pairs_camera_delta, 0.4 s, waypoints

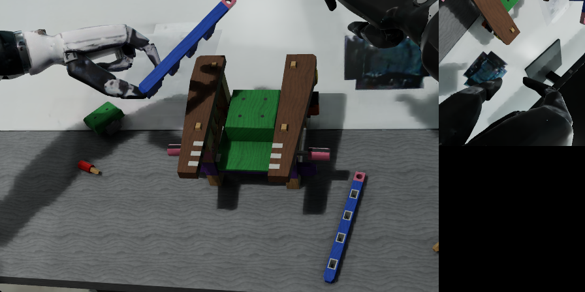R 143 -149 698, -4 5 100, -67 -74 1, 25, tips 3 89 173, 5 138 185, -7 91 119, -28 92 121, -46 95 119. L -90 -80 790, 74 68 -2, 67 -72 17, 24, tips 14 104 164, 16 153 170, 22 103 108, 41 105 108, 58 110 105. Camera 720, -19 -61 -77

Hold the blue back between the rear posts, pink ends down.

R: position x=+1 y=+1 z=+1 rotation rx=-0.1 ry=+0.2 rz=-0.1 grip=+5 thumb thumb_x=+0 thumb_y=+0 thumb_z=+0 index index_x=+0 index_y=+0 index_z=+0 middle middle_x=+0 middle_y=+0 middle_z=+0 | L: position x=+42 y=+4 z=-21 rotation rx=+0.8 ry=+1.4 rz=-0.4 grip=-24 thumb thumb_x=+0 thumb_y=+0 thumb_z=+0 index index_x=+0 index_y=+0 index_z=+0
